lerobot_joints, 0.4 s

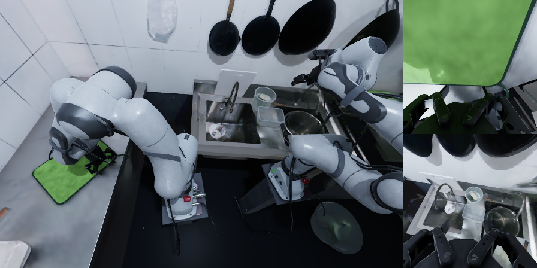R joints -5 -65 -6 -162 -2 127 -9, 348 -366 725, 50 -1 -87, -1 -100 1, 88. L joints 65 24 -1 -133 12 138 8, 177 698 326, -25 -22 -94, 70 -71 -2, 88. Camera -259 311 1274, 53 -16 -83, -17 -98 8
{"right_j1.pos": -4.8, "right_j2.pos": -64.8, "right_j3.pos": -6.3, "right_j4.pos": -161.8, "right_j5.pos": -2.2, "right_j6.pos": 126.6, "right_j7.pos": -8.9, "right_grip.pos": 100, "left_j1.pos": 64.6, "left_j2.pos": 23.8, "left_j3.pos": -1.3, "left_j4.pos": -132.7, "left_j5.pos": 11.6, "left_j6.pos": 137.6, "left_j7.pos": 7.7, "left_grip.pos": 100}

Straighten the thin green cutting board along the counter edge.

{"right_j1.pos": -4.8, "right_j2.pos": -64.8, "right_j3.pos": -6.3, "right_j4.pos": -161.8, "right_j5.pos": -2.2, "right_j6.pos": 126.6, "right_j7.pos": -8.9, "right_grip.pos": 100, "left_j1.pos": 63.7, "left_j2.pos": 28.6, "left_j3.pos": -2.8, "left_j4.pos": -123.7, "left_j5.pos": 6.7, "left_j6.pos": 131.8, "left_j7.pos": 3.9, "left_grip.pos": 100}
